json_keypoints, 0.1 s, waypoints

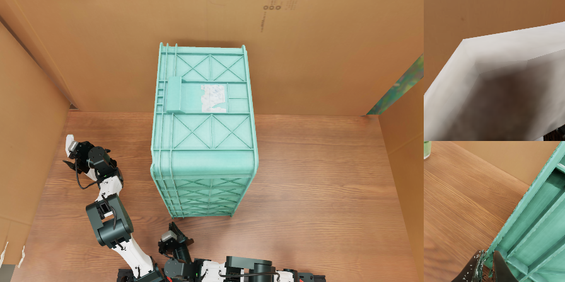R 183 191 105, 90 39 -19, 43 -83 35, 3. L 436 604 204, 31 95 -7, 95 -31 0, 75. Camera 19 12 1178, 44 3 -90, 3 -100 -2
{"right": {"points": [74.7, 143.5, 127.5, 177.7, 200.4, 101.0, 187.8, 180.9, 109.1]}, "left": {"points": [399.1, 490.6, 212.9, 481.4, 589.5, 204.1, 391.5, 619.0, 203.7]}}

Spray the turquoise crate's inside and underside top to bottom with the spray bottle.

{"right": {"points": [75.4, 142.5, 128.2, 178.4, 199.2, 101.6, 188.0, 180.8, 109.2]}, "left": {"points": [402.6, 491.2, 198.7, 477.7, 590.9, 186.9, 409.5, 615.9, 187.4]}}
